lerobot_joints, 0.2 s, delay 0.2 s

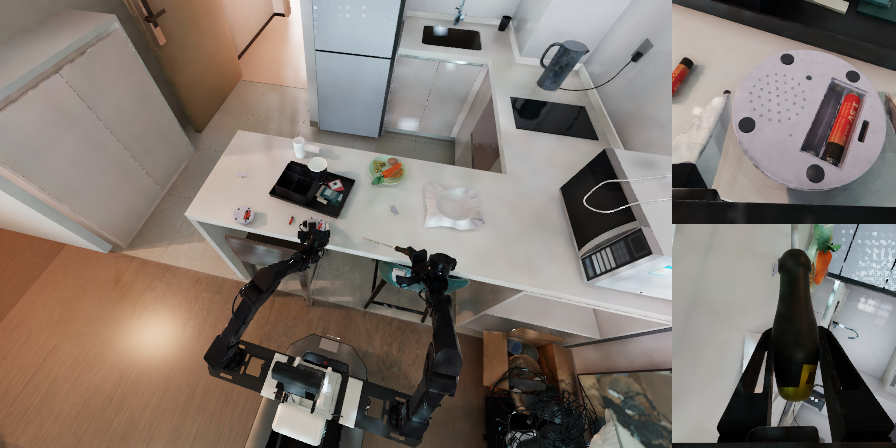R joints 4 116 -90 6 23 -109, 507 -226 145, 77 45 -46, 33 33 88, 28. L joints -25 142 -97 -13 40 -21, 574 173 35, 89 29 -34, 31 -95 0, 100. Camera 26 -81 1023, 51 14 -85, 28 -96 0
{"right_j1.pos": 4.3, "right_j2.pos": 115.6, "right_j3.pos": -89.7, "right_j4.pos": 5.7, "right_j5.pos": 22.8, "right_j6.pos": -109.1, "right_grip.pos": 28, "left_j1.pos": -25.2, "left_j2.pos": 141.8, "left_j3.pos": -96.7, "left_j4.pos": -13.0, "left_j5.pos": 39.7, "left_j6.pos": -20.9, "left_grip.pos": 99}

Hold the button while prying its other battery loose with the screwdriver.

{"right_j1.pos": 4.3, "right_j2.pos": 115.6, "right_j3.pos": -89.7, "right_j4.pos": 5.7, "right_j5.pos": 22.8, "right_j6.pos": -109.1, "right_grip.pos": 0, "left_j1.pos": -25.2, "left_j2.pos": 141.8, "left_j3.pos": -96.7, "left_j4.pos": -12.9, "left_j5.pos": 39.6, "left_j6.pos": -20.9, "left_grip.pos": 58}
